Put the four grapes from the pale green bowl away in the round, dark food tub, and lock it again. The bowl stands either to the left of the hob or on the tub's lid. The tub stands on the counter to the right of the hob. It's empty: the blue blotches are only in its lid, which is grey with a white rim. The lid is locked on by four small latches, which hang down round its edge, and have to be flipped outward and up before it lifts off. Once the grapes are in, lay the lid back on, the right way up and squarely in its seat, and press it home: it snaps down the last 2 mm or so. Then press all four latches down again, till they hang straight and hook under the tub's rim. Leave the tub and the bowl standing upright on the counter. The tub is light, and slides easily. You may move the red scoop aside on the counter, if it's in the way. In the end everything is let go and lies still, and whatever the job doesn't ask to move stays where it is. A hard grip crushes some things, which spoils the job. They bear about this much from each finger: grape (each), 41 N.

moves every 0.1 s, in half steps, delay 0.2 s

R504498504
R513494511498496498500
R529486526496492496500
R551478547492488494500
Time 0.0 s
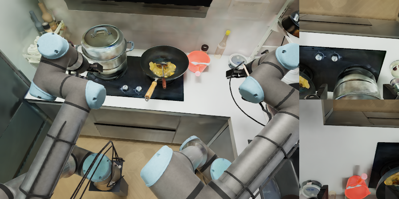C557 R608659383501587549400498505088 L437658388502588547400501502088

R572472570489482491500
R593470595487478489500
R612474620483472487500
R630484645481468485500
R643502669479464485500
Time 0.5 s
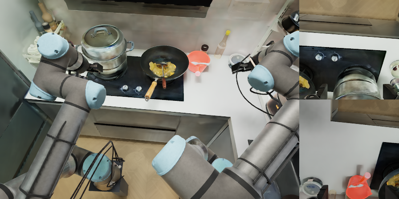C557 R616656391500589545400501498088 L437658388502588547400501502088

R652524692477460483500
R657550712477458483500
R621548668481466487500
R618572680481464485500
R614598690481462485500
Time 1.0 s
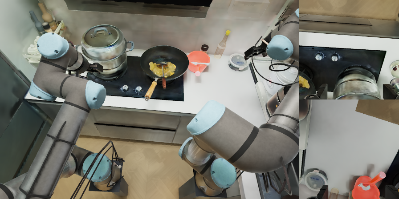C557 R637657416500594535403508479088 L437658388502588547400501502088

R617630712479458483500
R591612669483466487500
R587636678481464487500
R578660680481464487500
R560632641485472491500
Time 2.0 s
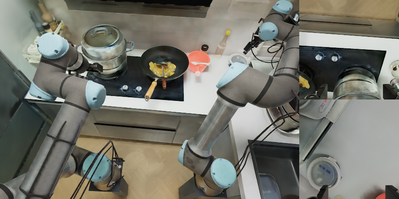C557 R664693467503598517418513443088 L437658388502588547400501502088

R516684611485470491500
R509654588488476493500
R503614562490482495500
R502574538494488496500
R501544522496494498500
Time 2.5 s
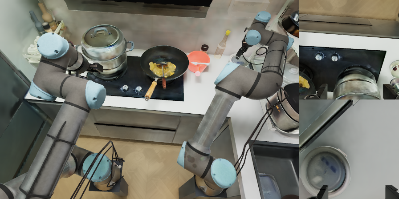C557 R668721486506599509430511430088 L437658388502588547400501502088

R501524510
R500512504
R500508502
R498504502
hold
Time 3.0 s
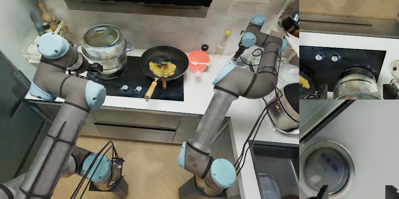C557 R668728490507599508432510427088 L437658388502588547400501502088

hold
hold
hold
hold
R504512500498500502460
R508522500496500504460
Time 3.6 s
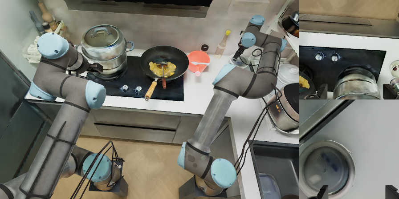C557 R668729490507599507432510427088 L437658388502588547400501502088

R510534499494500506460
R512540499494500506490
R514544499492500506464
R512544499492500506479
R512542499492500506488
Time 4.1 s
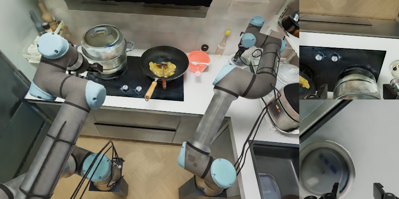C557 R669732490505600505432507427052 L437658388502588547400501502088

R512540499494500506488
R510536499494500506500
R510530499496500506500
R508528500
R506526500
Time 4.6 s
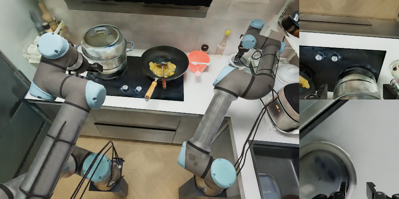C557 R670738490502600502432502427036 L437658388502588547400501502088

R504524500
R504522500498500502500
R504518502
R502518500
R502516500
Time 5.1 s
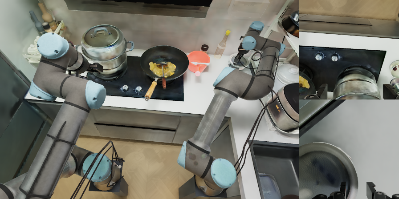C557 R671742490500600500432501426036 L437658388502588547400501502088

R502514500
R502514500
R502514500
R502512500
R502510500
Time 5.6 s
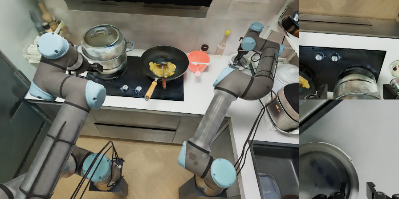C557 R671744490500600500432500426036 L437658388502588547400501502088

R502510500
R502510500
R502510500
R502510500
R502510498
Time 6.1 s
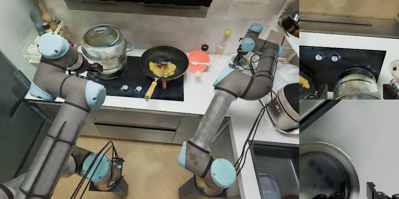C557 R671746490500600500432500426036 L437658388502588547400501502088

R502508498
R502506498
hold
hold
R502500500500500500465
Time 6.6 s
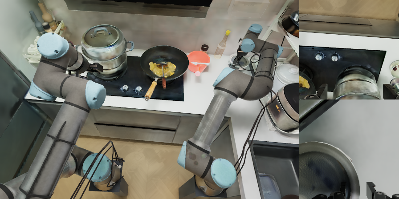C557 R671747490500600500432500426036 L437658388502588547400501502088

R502500500500500500465
R502500500500500500465
hold
R500502498500500500481
R500502498500500500486
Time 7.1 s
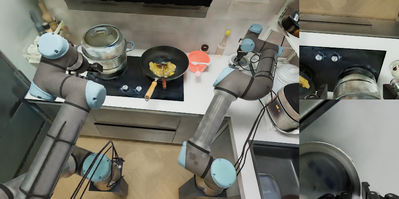C557 R671747490500600500432500426017 L437658388502588547400501502088

R500498498500500500486
R500494498500500500486
R500494498
R500494500
R500494500
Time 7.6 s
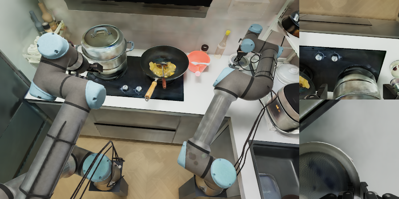C557 R671747490500600500432500426014 L437658388502588547400501502088

R500494500
R500494500
R502494502
R502494502
R502496502
R500496500
hold
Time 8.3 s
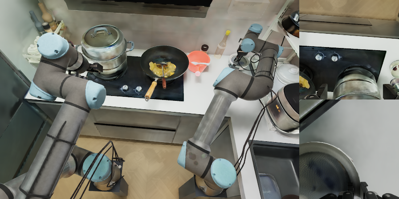C557 R671746490500600500432500426014 L437658388502588547400501502088

hold
hold
hold
hold
hold
hold
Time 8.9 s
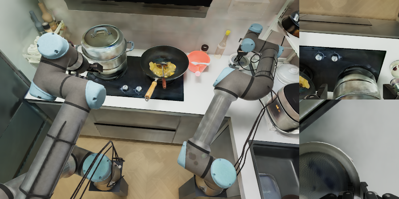C557 R671746490500600500432500426014 L437658388502588547400501502088

hold
R495500490500504500490
R489500481
R482500471500508500490
R480500463500508500490
R478500459500510500490
R476500457500510500490
R476500457500510500490
R476502457500510500490
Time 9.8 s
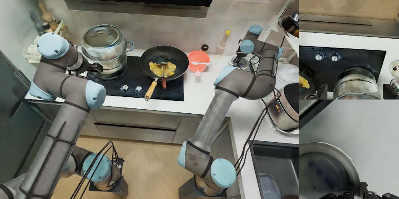C557 R669746486500600500430500429014 L437658388502588547400501502088

R482502465500508500490
R482502465500508500490
R482500463500508500490
R480500461500510500490
R478500459500510500490
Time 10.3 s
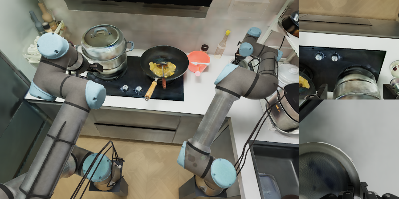C557 R665746480500600500426500432014 L437658388502588547400501502088

R476500457500510500490
R476500457500510500490
R476500457500510500490
R476500455500510500490
R482500465500508500490
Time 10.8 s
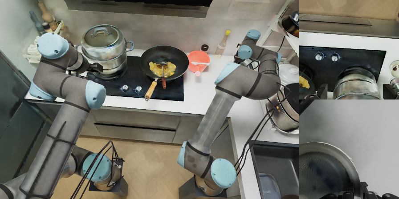C557 R662746474500600500423500436014 L437658388502588547400501502088

R482502465500508500490
R480502463500508500490
R480502461500510500490
R478500459500510500490
R478500457500510500490
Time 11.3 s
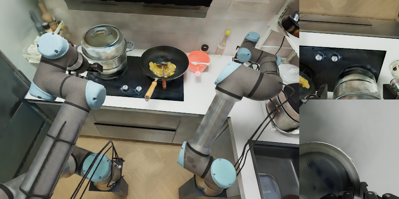C557 R659746468500600500420500440014 L437658388502588547400501502088

R476500457500510500490
R476500457498510500490
R476500457498510500490
R480502465500508500490
R480502465500508500490
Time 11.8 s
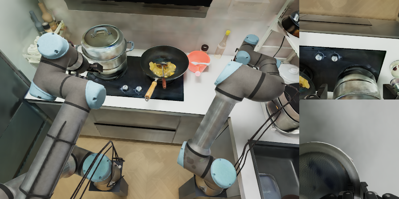C557 R655746462500600500417500444014 L437658388502588547400501502088

R480502465500508500490
R480500461500510500490
R478500459500510500490
R478500457500510500490
R476500457500510500490
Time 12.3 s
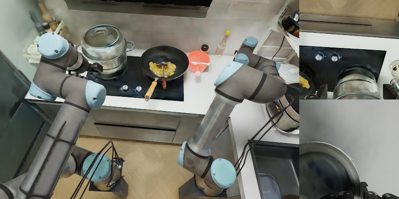C557 R652746456500600500415500448014 L437658388502588547400501502088

R476502457500510500490
R476502457500510500490
R482502465500508500490
R482500465500508500490
R482500463500508500490
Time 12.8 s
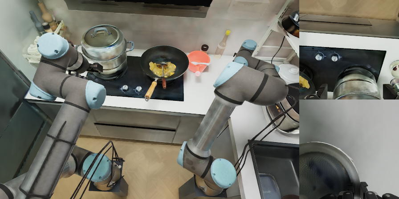C557 R648746450500600500412500453014 L437658388502588547400501502088

R480500461500510500490
R478500459500510500490
R476502457500510500490
R476502457500510500490
R476502457500510500490
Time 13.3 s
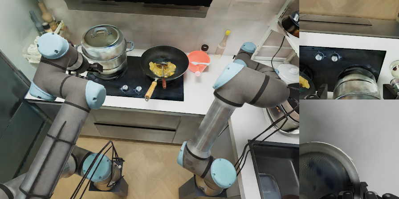C557 R645746444500600500410500457014 L437658388502588547400501502088

R476502457500510500490
R482500465500508500490
R482500465500508500490
R480500463500508500490
R480500461498510500490
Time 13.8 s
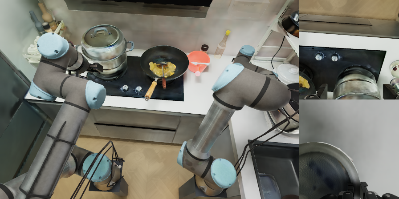C557 R642746438500600500408500461014 L437658388502588547400501502088

R478502459498510500490
R478502457498510500490
R476502457500510500490
R476502457500510500490
R476500457500510500490
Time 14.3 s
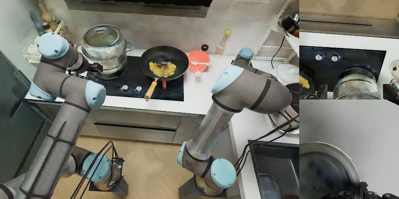C557 R639746432500600500406500466014 L437658388502588547400501502087

R480500465500508500490
R482500465500508500490
R480502463500510500490
R480502461500510500490
R478502459500510500490
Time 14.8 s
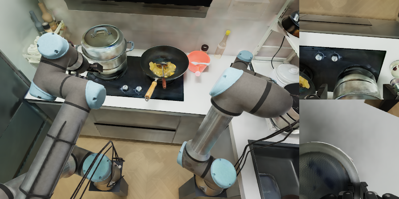C557 R635746426500600500404500470014 L437658388502588547400501502087

R478502457500510500490
R476502457500510500490
R476500457500510500490
R476500457500510500490
R480500465500508502490
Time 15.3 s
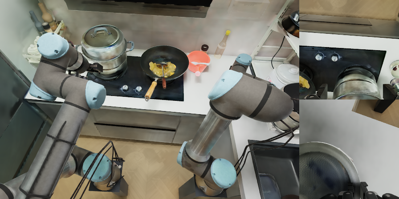C557 R632746420500600500403500475014 L437658388502588547400501502087

R482502465500508502490
R480502465500508502490
R480502461500510500490
R480502465500508500490
R482502467500508500490
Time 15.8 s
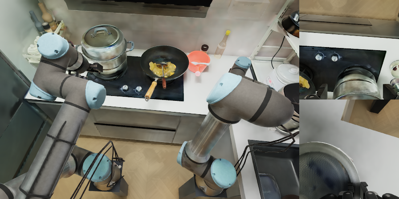C557 R629746414500600500402500480014 L437658388502588547400501502087

R484502471
R487504473
R487506477
R491506482
R493504488
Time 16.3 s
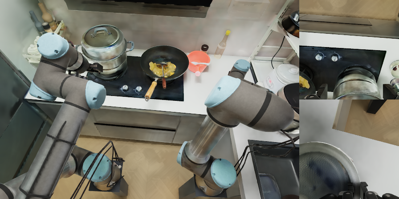C557 R626746409500600500401500484014 L437658388502588547400501502087

R498502494498500500521
R498502496498500500521
R500502498498500500521
R500502498500500500521
R500490500500500500511
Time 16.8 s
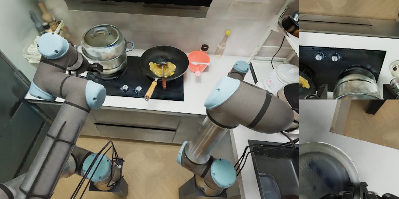C557 R625746408500600500401500484019 L437658388502588547400501502087

R500478500
R500468500
R500466498504504500500
R500468496508508500500
R501474490516516497500
